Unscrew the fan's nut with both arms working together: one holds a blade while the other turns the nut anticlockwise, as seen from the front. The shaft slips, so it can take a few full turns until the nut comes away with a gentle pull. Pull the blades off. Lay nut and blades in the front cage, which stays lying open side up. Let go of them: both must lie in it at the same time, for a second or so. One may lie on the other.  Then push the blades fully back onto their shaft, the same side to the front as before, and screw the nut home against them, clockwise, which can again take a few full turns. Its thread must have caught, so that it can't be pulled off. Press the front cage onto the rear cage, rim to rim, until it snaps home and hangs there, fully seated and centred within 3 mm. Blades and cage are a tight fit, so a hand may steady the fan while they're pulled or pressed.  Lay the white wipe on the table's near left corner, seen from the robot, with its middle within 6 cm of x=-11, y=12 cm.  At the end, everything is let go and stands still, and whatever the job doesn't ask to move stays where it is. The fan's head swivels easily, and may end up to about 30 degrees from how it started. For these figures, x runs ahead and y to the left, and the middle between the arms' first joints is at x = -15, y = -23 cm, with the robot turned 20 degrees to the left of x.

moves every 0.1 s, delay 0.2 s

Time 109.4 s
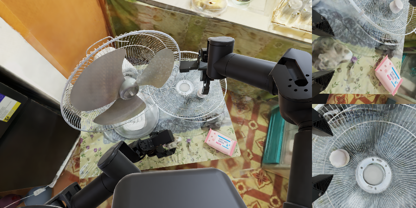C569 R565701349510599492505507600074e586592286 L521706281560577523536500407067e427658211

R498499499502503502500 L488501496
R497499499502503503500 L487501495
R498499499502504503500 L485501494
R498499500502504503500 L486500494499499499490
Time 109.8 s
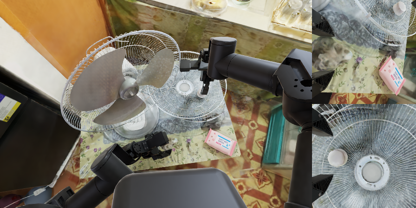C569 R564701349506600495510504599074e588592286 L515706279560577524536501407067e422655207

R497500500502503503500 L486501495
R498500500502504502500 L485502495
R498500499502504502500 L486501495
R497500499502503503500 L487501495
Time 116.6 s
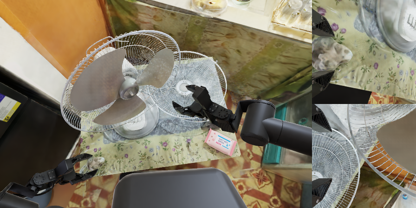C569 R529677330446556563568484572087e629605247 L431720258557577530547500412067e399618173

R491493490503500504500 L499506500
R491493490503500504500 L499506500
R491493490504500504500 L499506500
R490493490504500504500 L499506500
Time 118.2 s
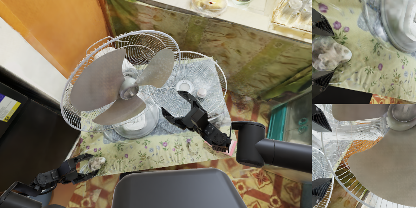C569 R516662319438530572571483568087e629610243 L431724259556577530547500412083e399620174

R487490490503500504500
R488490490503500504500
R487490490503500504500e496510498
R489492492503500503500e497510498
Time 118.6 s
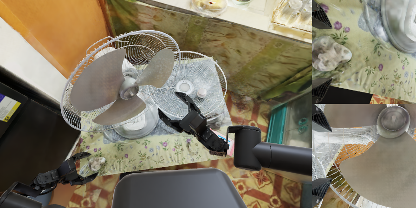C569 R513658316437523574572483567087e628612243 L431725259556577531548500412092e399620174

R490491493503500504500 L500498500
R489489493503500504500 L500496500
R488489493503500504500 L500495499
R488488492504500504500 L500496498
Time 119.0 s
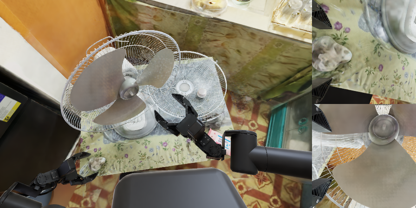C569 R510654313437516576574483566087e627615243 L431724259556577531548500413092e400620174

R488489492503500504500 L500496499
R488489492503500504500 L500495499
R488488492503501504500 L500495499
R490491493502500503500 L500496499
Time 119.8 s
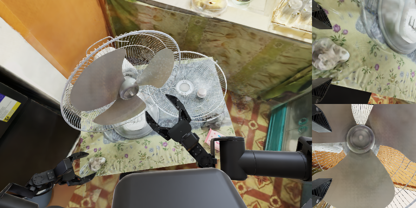C569 R499640308439494579579483559087e620624247 L430716259557576531548500412092e399617172

R482483491504501506500 L503475519504503496500
R491493496 L504488516503502497500
R496495499501501502500 L505492514502503496500e492503512
R496494498 L505493513502503496500e492503513
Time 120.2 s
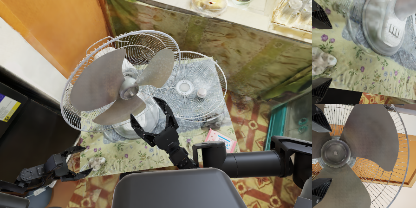C569 R492633304441483579581486557087e612632250 L431706265563571532545500411092e397615173

R496496498 L504494512502503497500
R496495498501500502500 L505494512501502497500
R496494498 L505493514502502497500
R497496499 L503495508
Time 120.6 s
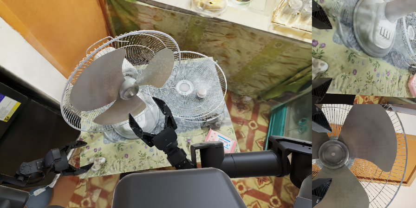C569 R491632303442480579582487556087e611632250 L433703270568566532542500409092e395617177

R498497499 L503496508501502498500
R499498499 L504495511501502497500
R499498499 L505494514502502497500
R499498499 L505494513502502496500
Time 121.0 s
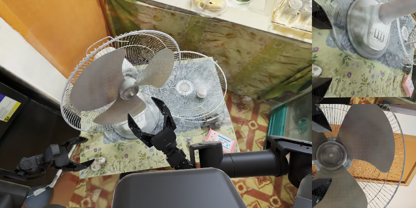C569 R490631303442480579582487556087e610633251 L434701274571563531541500409092e394619180

R499498499 L505494513502503496500
L505494513502503497500
L505493514502502497500
L504495511502502497500
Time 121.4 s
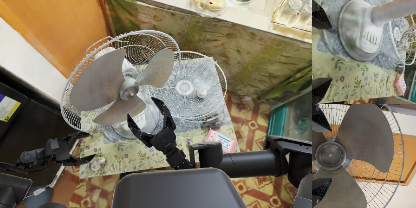C569 R490631303442480579582487556087e610633251 L436699280576558531538500407092e393622185

L504495511502502497500
L505494512502502497500
L505493513502502497500
L505494513502502497500
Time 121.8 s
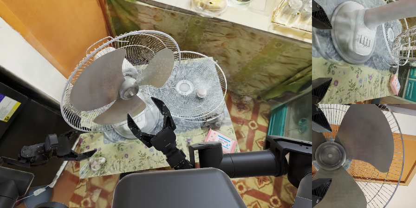C569 R490631303442480579582487556087e610633251 L438697284578554531536501407092e393624189

L505494513503502497500
L505493514503502497500
L505493514502502497500
L504494511502502497500
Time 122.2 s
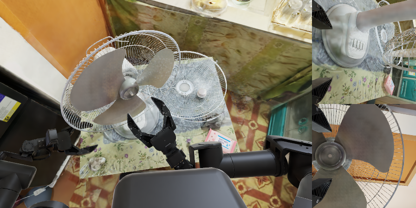C569 R490631303442480579582487556087e610633251 L440695289582549531534502406092e393627193

L504495511502502497486
L504495512502502497486
L505494514502502497489
L505494514502501497495
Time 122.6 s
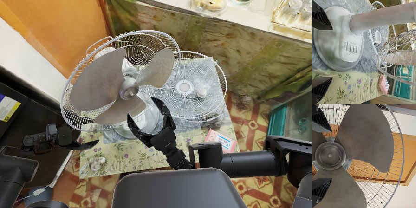C569 R490631303442480579582487556087e610633251 L442692294584545530532503405082e393630198

L506493514502501497500
L506493513502502497500
L505493513502502497500
L504495511502501498500
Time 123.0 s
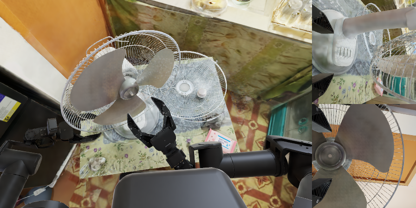C569 R490631303442480579582487556087e610633251 L444690300587540529530504405078e394633203

L504495511502501498500
L505494512502502497500
L506494514502502497500
L506494514502501497500
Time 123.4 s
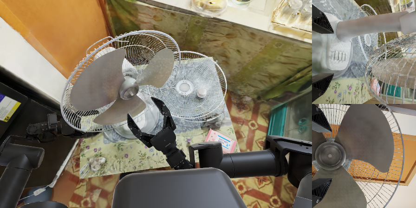C569 R490631303442480579582487556087e610633251 L445688304589536528528505404078e395636207

L505493513502501497500
L505493513502502497500
L505494514503502497500
L505495512502501498500
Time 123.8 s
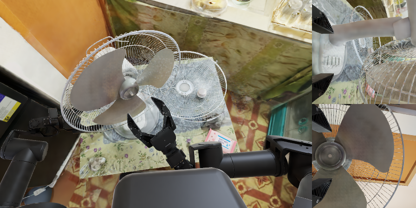C569 R490631303442480579582487556087e610633251 L447686309591532527526506404078e397639212

L505494511501501498500
L506493511502501498500
L506493512502501498500
L506494511502502498500
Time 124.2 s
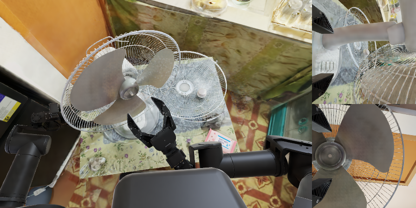C569 R490631303442480579582487556087e610633251 L449683314592528527525508404078e399641217

L506493512502501497500
L507493513501501497500
L506493512501501498500
L505494510502501498500
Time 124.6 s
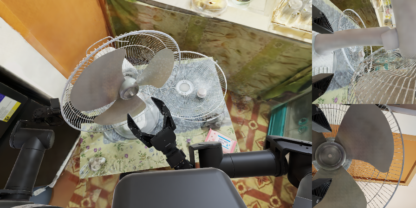C569 R490631303442480579582487556087e610633251 L452681319594524525524509403078e402643222

L505495508
L505495508501501499500
L504495507
L504496506501501499500
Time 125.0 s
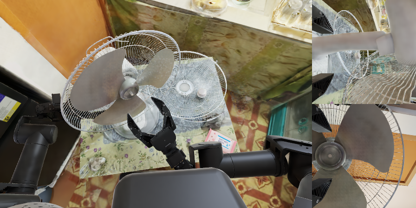C569 R490631303442480579582487556087e610633251 L454679322594522525523510403078e404644225

L504496505
L503496505501501499500
L503497505
L503497504
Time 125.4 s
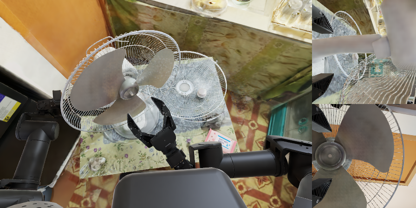C569 R490631303442480579582487556087e610633251 L455677325595520524522511403078e405645228

L503497503500500499500
L503497503
L503497503
L501498503501501499500
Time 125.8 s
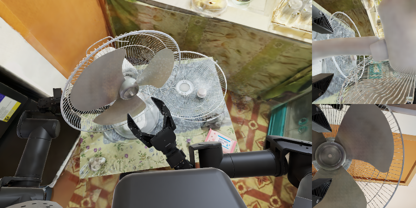C569 R490631303442480579582487556087e610633251 L456676326595519524522511403078e405645230

L502498503e505503504
L502498503
L502497503
L502496503
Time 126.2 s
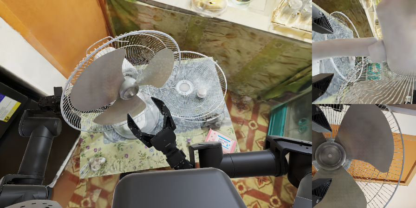C569 R490631303442480579582487556087e610633251 L457675327596518523521511403078e407646231

L503496503
L503497503501501499500
L503497502
L502499501
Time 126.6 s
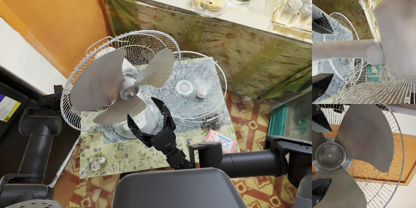C569 R490631303442480579582487556087e610633251 L458674329596517523521512403078e407646232

hold
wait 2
R497501504 L505500503
R495502507501500501500 L510501505
R494502509 L513502506
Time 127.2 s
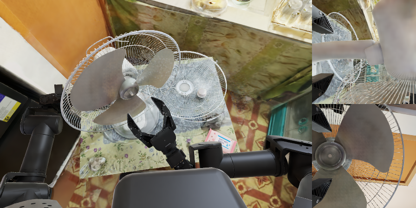C569 R490631303442480579582488556087e610633251 L458674329596517523521512403078e408646233

R493502510 L513503506499500500500
R493501510 L513503506
R493501511501501501500 L512503506
R495500508 L508502504
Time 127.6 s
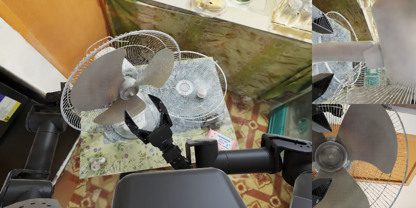C569 R486632307443479579582488556087e606635253 L464675332596517523521511403078e410647235

R496500507 L508502503
R496501507 L509502503
R495501508 L510502503
R496500508 L509502502
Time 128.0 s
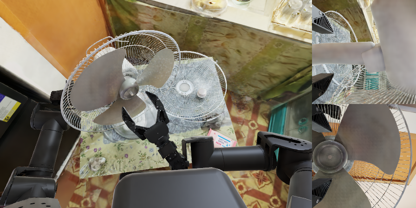C569 R484633310444478580583488555087e604636254 L468676334596517523521511403078e412648236

R496499507 L508502502
R496499506502500501500 L507502502
R497499505 L505501502
R498500504 L505501501
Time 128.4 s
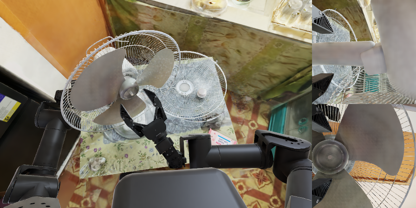C569 R483633312444477579583488555087e602637255 L471676335596517523521511403078e413648237

R498500503 L505502501
R498500504 L505501501
R498499504 L504501501
R498499503 L504501501
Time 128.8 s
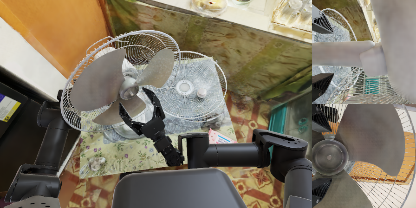C569 R482634313444477579583488555087e601637255 L473676335596517523521511403078e414649238

R498499503 L505502501
R498499504 L505501501
R498499504 L504501501
R499499503 L504501501
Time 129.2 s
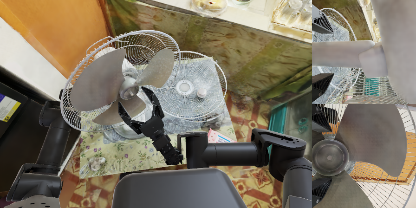C569 R481634315444477579583488555087e600637256 L475677336596517523521511403078e415649238

R499499503 L504501501
R498499503 L504501500
R498498504 L504501501
R499498503 L504501500
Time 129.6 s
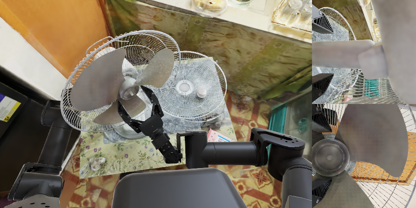C569 R481634315444477579583488555087e600638256 L476677336596517523521511403078e415649239

R500498502 L502501500499500500460
L501501500499500500460
L501500500500500500460
L500500501500499500470
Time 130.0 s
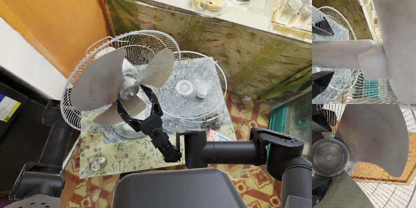C569 R481634316444477579583488555087e599637257 L477677336596517522521510403050e416650239

L500499501500499500473
L500499501500499500473
L499499501500500500473
R500500500500500500460
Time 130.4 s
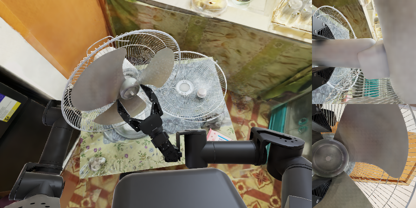C569 R481634316444476579583488555087e599637257 L477677336596517523521510403049e416650238

R500500500500500500460
R500500500500500500465
R500500500500500500469
R500500500500500500469
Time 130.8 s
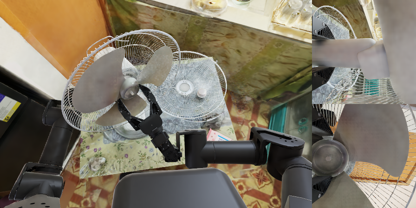C569 R481634316444476579583488555076e599637257 L477677336596517522521510403049e416650239

R500500500500500500469
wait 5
R501500499
R501500498
R502499496
R504499494
R505499492
R508498488
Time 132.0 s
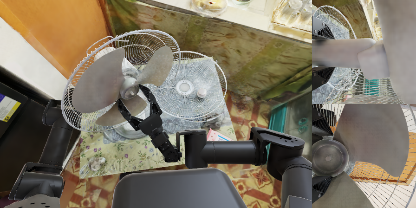C569 R481634316444477579583488555076e600637256 L478677336596517522521510403049e416650239

R509497485
R512498483
R514497479
R523501481496499499490
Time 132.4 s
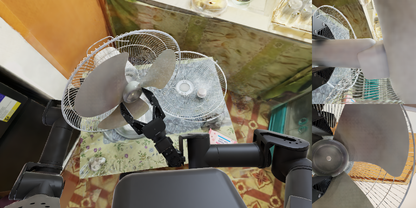C569 R484633311444476579583488555076e604636254 L478677336596517522521510403049e416650239

R530505485493499499490
R535509494491499498490
R535512498490498498490
R534510501491499498490
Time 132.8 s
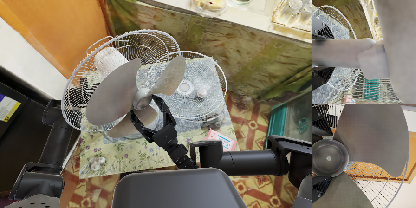C569 R496635305441486580581493558076e615629248 L477677336596517522521510403049e416649239

R533511503491499498490
R534512504491499498490
R537514505491500497490
R525508503494500497490
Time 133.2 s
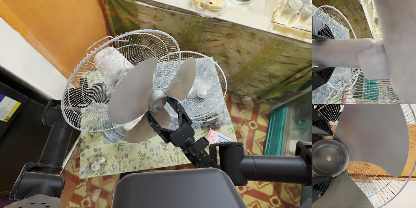C569 R507640307440497580580498560076e625620241 L477677336596517522521510403049e416649239

R525508503494500497490
R529512502492500497490
R537515504492501496490
R524509502495500498490
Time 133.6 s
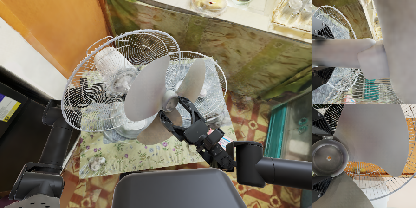C569 R518645308439509579579502561076e632611235 L477677336596517522521510403049e416649239

R525509503495501498490
R529514503492501497490
R536516504491502496490
R524509503495501497490
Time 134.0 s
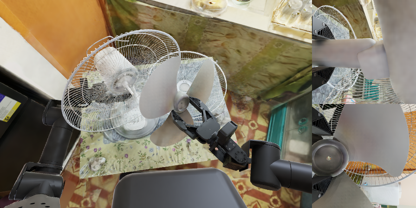C569 R531652309440521577580506560076e636602228 L477677336596517522521510403049e416649239

R525508504496501497490
R530513505493501496490
R538516507492503495490
R525508505496502497490
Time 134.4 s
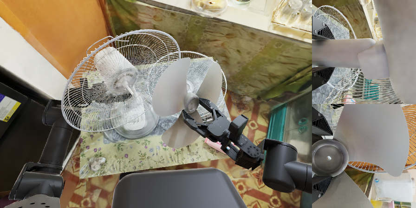C569 R541657311442531575580509559076e638595222 L477677336596517522521510403049e416649239

R524509506495502496490
R529513507492501496490
R536513510492502495490
R525508508496502497490
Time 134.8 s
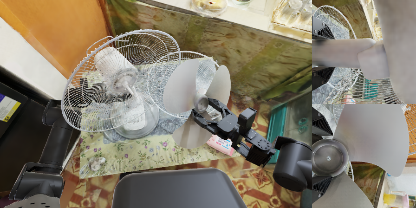C569 R550662312444540572582511557076e639591219 L477677336596517522521510403049e416649239

R523507510496501497490
R527513513492501496490
R535513518492502495490
R522505513496501497490
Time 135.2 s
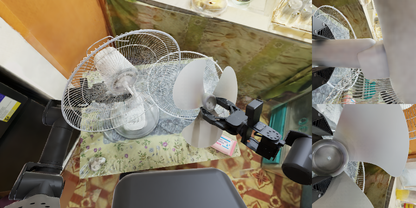C569 R560668316448551568583513554076e639588217 L477677336596517522521510403049e416649239

R519507516495501496490
R519514520491500495490
R521513527491500494490
R513512531491499494490
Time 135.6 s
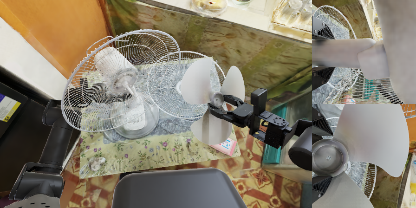C569 R569674322452561562584514552076e639589221 L477677336596517522521510403049e416649239

R506513534491499493490
R501512534492499493490
R495513533493499493490
R489515532493499492490
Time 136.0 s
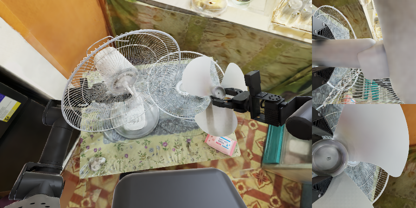C569 R573682335459576551585512551076e635596237 L477677336596517522521510403049e416649239

R484515531492499492490
R489507521496499496490
R487507519497499496490
R486516519495500492490
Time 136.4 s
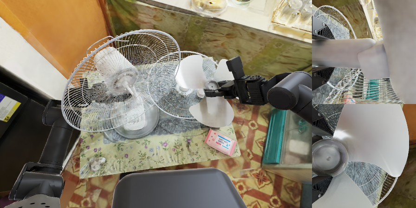C569 R568687344465583543585509551076e627601252 L477677336596517522521510403049e416649239

R474518522494499492490
R483511515496499495490
R484511514496500494490
R482517515495501492490
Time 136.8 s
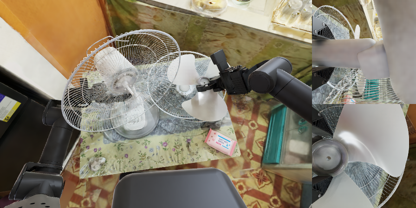C569 R562694351475590537586503551076e614605266 L477677336596517522521510403049e416649239

R470519517495500492490e455512534
R482512511497500495490
R483515510497501496490
R484523510496501493490
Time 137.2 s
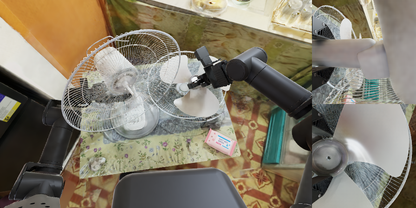C569 R553699356483593532586498551076e602608275 L477677336596517522521510403049e416649239

R479521508496500493490
R485522506497500495490
R492527506498500496490
R496527501
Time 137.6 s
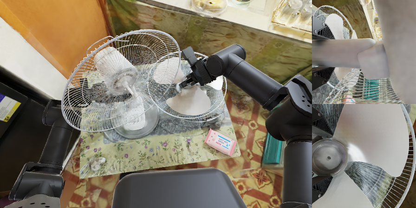C569 R547709360492596528587493549076e587611281 L477677336596517522521510403049e416649239

R499524496
R503516496
R502510497
R500505499500500500523
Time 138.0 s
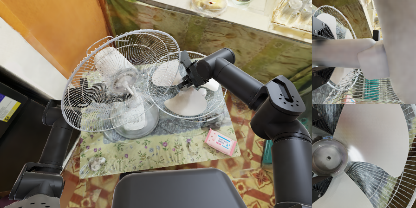C569 R546717360493596527587492550076e581614282 L477677336596517522521510403049e416649239

R501503498500500499523
R501502498500500499520
R499502497499500500509
R500502497
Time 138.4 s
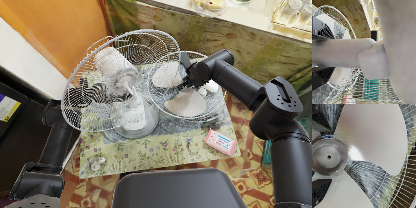C569 R546717360493596528587492549096e581614282 L477677336596517522521510403049e416649239

R500502497
R501502498
R500502499
R500496500
